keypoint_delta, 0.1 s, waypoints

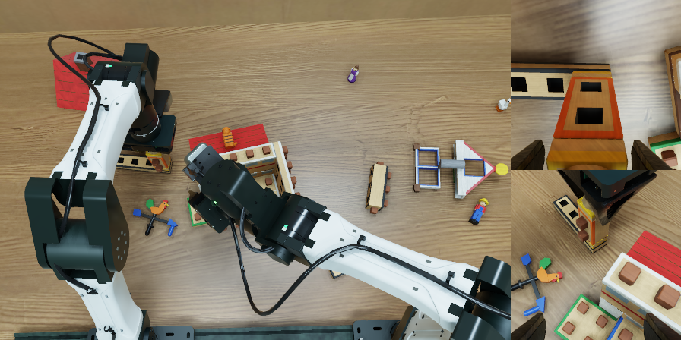R -84 716 231, -55 67 50, 67 0 74, 54. L -200 805 335, -1 100 -4, 100 1 -9, 46. Camera 906, 0 94 34, 100 0 0

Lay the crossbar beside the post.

R518462515495498496501499503 L507459498505500516496499519
